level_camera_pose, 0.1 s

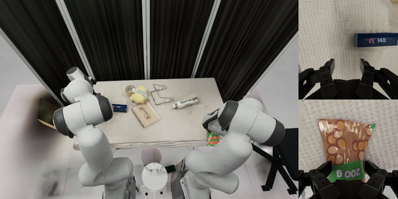R 489 1163 489, 0 100 0, 98 0 -19, 68. L -398 1033 683, 18 98 -2, 98 -18 -9, 51. Camera 1185, 0 83 56, 100 0 0
R622791372500600500598500481068 L401758421518598498598482491051

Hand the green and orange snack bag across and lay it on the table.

hold
